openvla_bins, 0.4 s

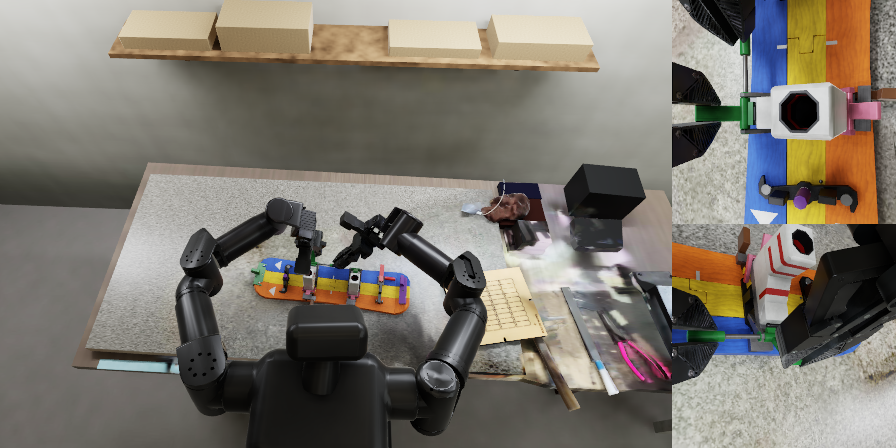R 5 138 1425, -62 52 59, 12 -68 72, 10. L -79 98 1421, 3 36 93, -99 -11 8, 15. Camera 1344, 0 -53 -85

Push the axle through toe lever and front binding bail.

126 128 128 128 128 128 0 128 128 128 128 128 128 0
